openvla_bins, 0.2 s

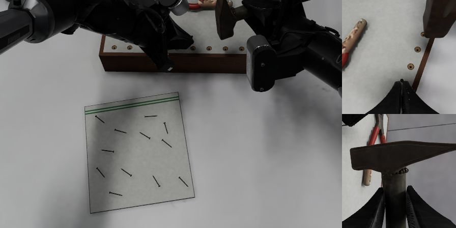R 122 -152 696, -56 -54 63, -12 -69 -71, 21. L 21 -119 763, 70 13 71, 30 84 -45, 0. Camera 707, -9 -45 -89

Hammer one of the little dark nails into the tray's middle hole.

128 128 128 128 128 128 0 128 129 130 128 128 128 0
